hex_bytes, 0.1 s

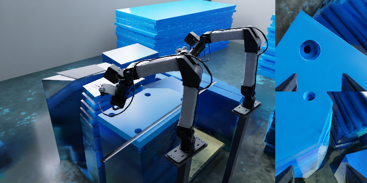R 262 575 1296, -66 71 -26, -36 1 93, 58. L -107 620 962, -32 87 38, 19 -34 92, 51. Camera 1401, 0 49 87, 100 0 0

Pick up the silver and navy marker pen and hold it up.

8127FE8017F78047F566A86C8C189075D8379357EC
